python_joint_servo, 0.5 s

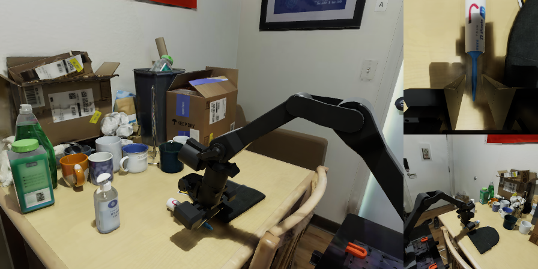R joints 7 130 90 -35 2 6, 474 53 17, 26 0 -97, 0 -100 0, 31. Camera 113 486 454, 62 -72 -32, -75 -66 4
arm.servo_j([0.123, 2.268, 1.571, -0.614, 0.033, 0.113])
arm.gripper.move(0.031)

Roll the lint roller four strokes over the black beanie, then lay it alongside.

arm.servo_j([0.126, 2.091, 1.488, -0.622, 0.045, 0.115])
arm.gripper.move(0.049)
